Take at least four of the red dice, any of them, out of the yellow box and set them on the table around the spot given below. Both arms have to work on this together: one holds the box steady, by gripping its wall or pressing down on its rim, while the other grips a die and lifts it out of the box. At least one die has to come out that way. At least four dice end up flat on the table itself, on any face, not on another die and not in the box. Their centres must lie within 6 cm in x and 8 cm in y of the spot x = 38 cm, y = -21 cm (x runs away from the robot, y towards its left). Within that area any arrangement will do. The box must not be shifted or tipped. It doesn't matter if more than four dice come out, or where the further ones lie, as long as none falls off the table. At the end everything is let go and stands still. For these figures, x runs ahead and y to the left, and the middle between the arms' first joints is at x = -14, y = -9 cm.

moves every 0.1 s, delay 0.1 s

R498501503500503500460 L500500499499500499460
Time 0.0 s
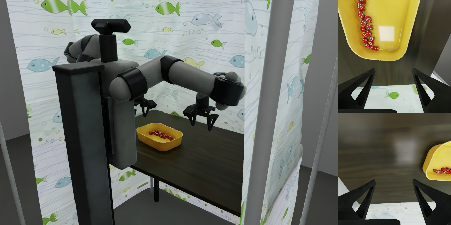C520 R537617513500600498427501568089e542552430 L460628571497600498437496422089e386539567

R496502506501507501460 L499500500499500498460
R490505512502512502460 L500501498498501496460
R486508516502516503473 L501500498498502494470
R481511522503521503489e501508507 L501501495497502491486e491484490
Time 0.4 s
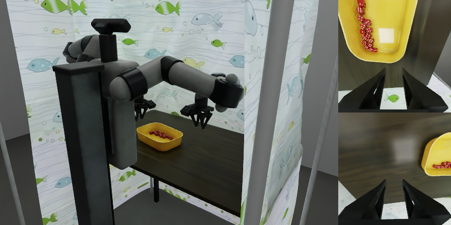C520 R535618517499600501436499577034e542554431 L460629569500600495436496423033e385538566

R480512526503525503500e501511510 L500502493496502490500e491481488
R481507532506526503500 L499501497495502488500
R481505535506527502500 L501500500495502486500
R476511530505527504500 L498502496494502486500
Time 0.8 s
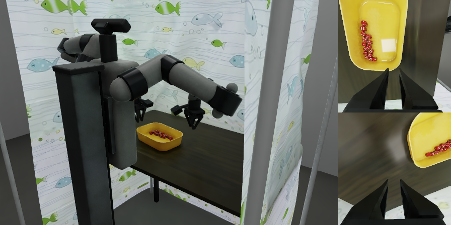C520 R527623528496600507468492595027e542561435 L462629564517597485431500427023e381533562

R474513529504526505500e496529522 L497505493493502486500
R476512529504526505500e496522527 L497505493493502486500
R483506535506527502500 L497505493493502486500
R484505537507528502500 L498505493493502486500
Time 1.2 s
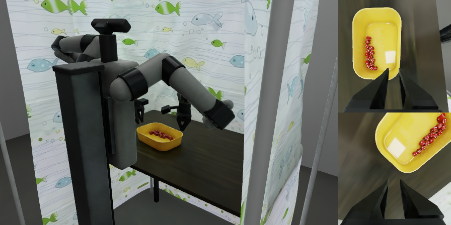C520 R517629540493599514508487599027e540575444 L464630559536589473429508431023e376532558

R477510532505527504500e490523540 L497505493493503486500
R478510530504526504500e491514544 L498506493494502488500
R483506534506526502500 L498507494495502490500
R487502533506523501500 L500509495497502492500
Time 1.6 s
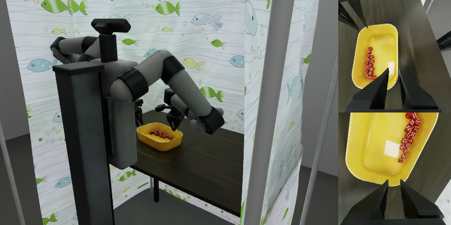C520 R508634552495598521547484587027e535585459 L464631555551577462428514432023e375533558

R484505525504518502500 L501513497498501495500
R490503517503513501500 L503509497
R494501513503509500500e495499519 L502506500e506502503
R500501507502505499500e499496510 L500503503
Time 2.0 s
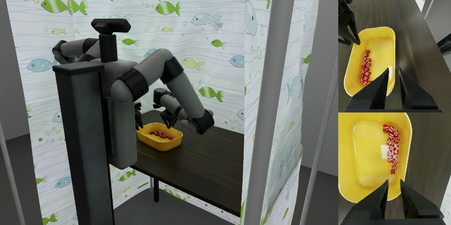C520 R502636561498596527566481572027e530591471 L464635552555573458428515432023e376537560

R502500502 L501499505
R504500500 L504496506
R504500500 L502498505
R504500500 L501498504
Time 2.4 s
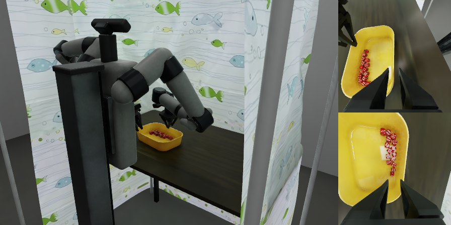C520 R502636562498596528568481571027e530590473 L464636552554573458428515433023e377537560

R504501500 L500499504
R504501499 L500499503
R504501500 L500500503
R504500500 L500500503
R504500500 L500500503
R504501500 L499500503
R504501500 L499500503
R504501500 L499500503
R504500500 L500500503
R504501500 L500499503
R503500500
R503500500
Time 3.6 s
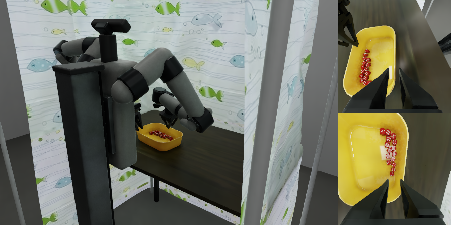C520 R502636562499596528568481571027e530590473 L464636553555573459428516433023e378537561

R503500499
R503500499
R503500499
R502500500
R502501500
hold
R502501499
R502501499
R503505498499503499500 L501505499
R505510497499505499500 L503509499
R505518498500505499500 L505516497
R503523499501504499500 L506521494
R501524498 L505520494
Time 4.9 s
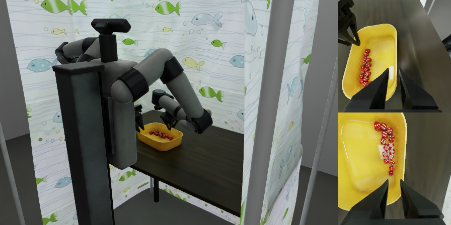C520 R504640561502596528572480567027e528592473 L466639553556572459428517433023e379540562

R500516500 L505515495
R502506502 L502508498
R502502502 L500505499
R502500501 L499503500501500501495
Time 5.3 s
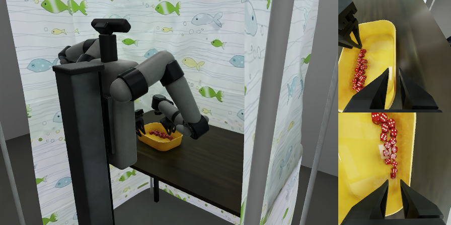C520 R504645561502596527573480566027e526596471 L467643552555572459428517433023e381544564

R502500501 L499502499501500501495
R502500501 L500502499500500500493
R502500501 L500502499500500500493
R502500501 L500501498500500500493
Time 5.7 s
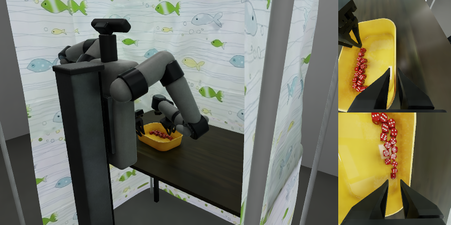C520 R504645561502596527573480566027e526596471 L467644552555573459428517432016e381544564

L500501498500500500494
L500501498500500500495
L500501498500500500495
L500501498500500500495
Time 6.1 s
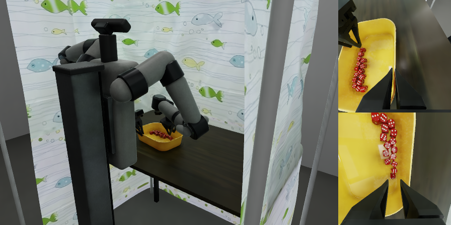C520 R504645561502596528573480566027e526596471 L467644552555573460428517432004e381544564

L500501498
L500501498
L500501498
L500501498500500500506
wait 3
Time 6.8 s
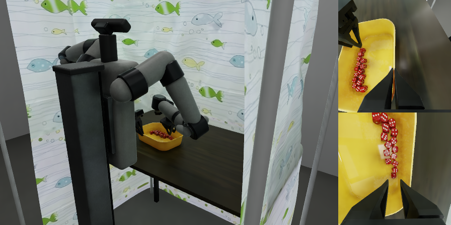C520 R504645561502596528573479566027e525596471 L467644552556573460429517432003e381544564

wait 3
R500503501
R501506501
R500510501
R499513501
R498513500
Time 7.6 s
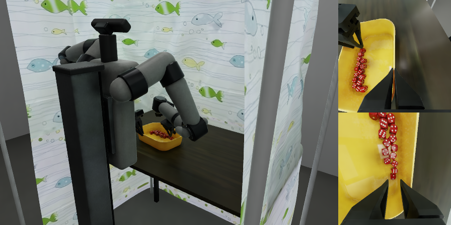C520 R505648561503596528572479566027e524598471 L467644552556573460429517432003e381544564

R497512500
R498509501
R498507501
R498504500e494507497
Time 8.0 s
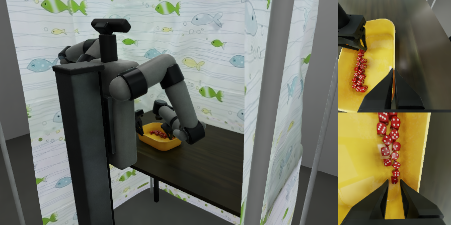C520 R505653561503596528573479566027e522601469 L467644552556573460429517432003e381544564

R498501500e495505497
R496500499499499502472
R497500499499499502472
R497500499499500501485
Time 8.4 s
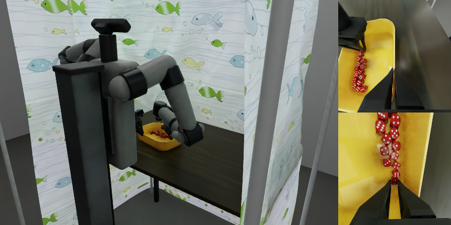C520 R506654562504596528572478566015e521602469 L467644553556573460429518432003e381544564

R497500499499500501485
R497500499499500502485
R497497497
R497494496
R497490496
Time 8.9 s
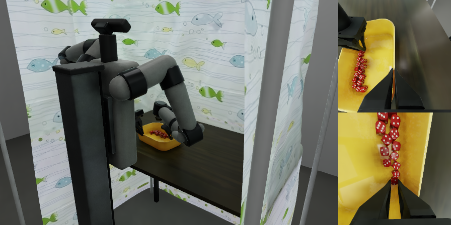C520 R505653562503596528573479566015e521602469 L467644553556573460429518432003e381544564

R498488495
R498488497
R499490498
R498492498
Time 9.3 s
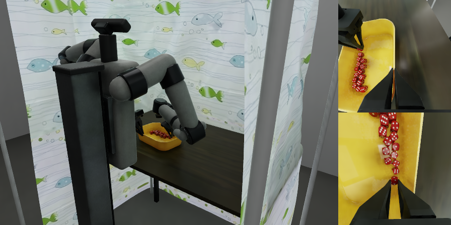C520 R505649561502596528573480565015e523600469 L467644553556573460429518432003e381544564

R498494498
R498497497e499501499
R498498498e498502498
R496499498
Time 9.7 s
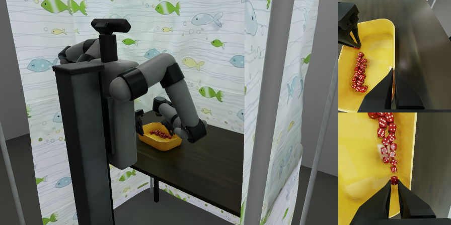C520 R506647561503596528573479565015e523599470 L467644553556573460429518432003e381544564

R496500498
R497500498
R497500498
R497499499
R497499499
R497499499
R497499499
R497499499
R497499499
R498499500
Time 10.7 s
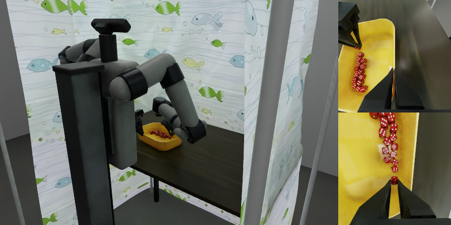C520 R505647561502596527573479566015e523599469 L467644553556573460429518432003e381544564

hold
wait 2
R499494499
R499488499
R506474501
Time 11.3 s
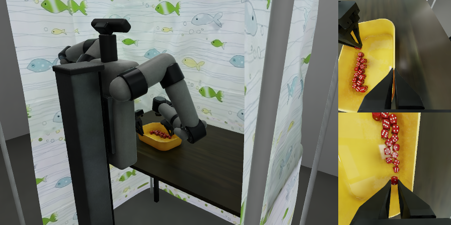C520 R504646560501596527573481566015e524598470 L467644553556573460429518432003e381544564

R514464502
R532472504
R546487505
R554501502
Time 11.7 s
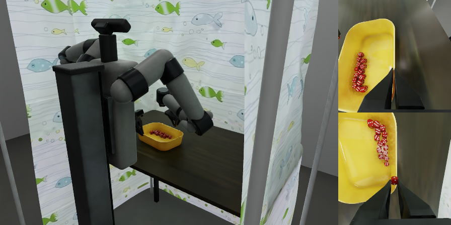C520 R513633563502596529572478566015e530592470 L467644553556573460429518432003e381544564

R548508499e510494485
R548508500e510491489
R553504503
R555499506
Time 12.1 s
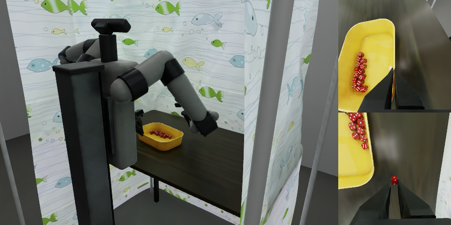C520 R534635563501596527573481566015e533590465 L467644553556573460429518432003e381544564

R551503505
R549509504
R546514505e503495505
R529527505e498502506
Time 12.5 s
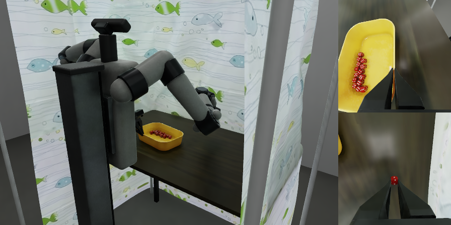C520 R556637564502596526573481566015e535589465 L467644553556573460429518432003e381544564

R516535505
R504532504
R498530501
R498520502
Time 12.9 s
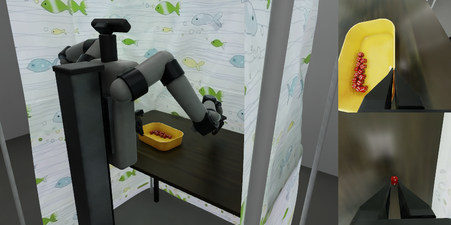C520 R562649565502596526572481566015e533591468 L467644553556573460429518432003e381544564

R500513503
R501506502
R502502501
R502500501
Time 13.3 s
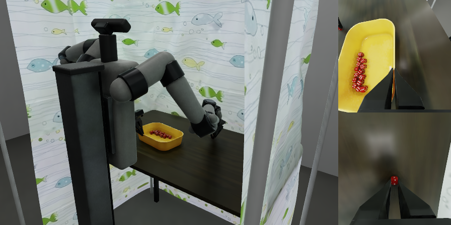C520 R562654566501596526572481566015e532593469 L467644553556573460429518432003e381544564

R502500501
R502500501
R502500501
R502500501
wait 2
